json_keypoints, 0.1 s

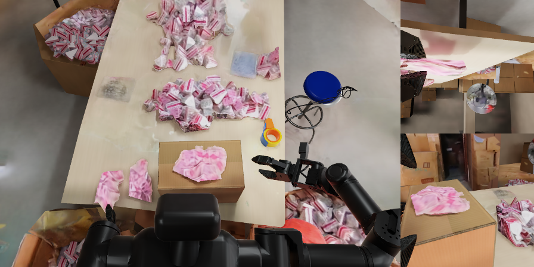R 369 -242 402, 31 83 -47, -17 -44 -88, 94. L 255 404 69, 94 30 -17, 16 5 99, 15. Camera -37 -33 1547, 43 0 -90, 2 -100 1
{"right": {"points": [331.4, -341.1, 457.7, 378.7, -217.1, 452.1, 359.6, -267.0, 351.1]}, "left": {"points": [142.5, 368.6, 89.3, 258.1, 405.2, 86.4, 252.4, 403.5, 51.8]}}

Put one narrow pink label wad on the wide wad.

{"right": {"points": [331.4, -340.9, 458.0, 378.8, -216.8, 452.3, 359.6, -266.9, 351.2]}, "left": {"points": [150.9, 370.2, 129.9, 267.4, 400.8, 131.3, 266.0, 400.4, 111.3]}}
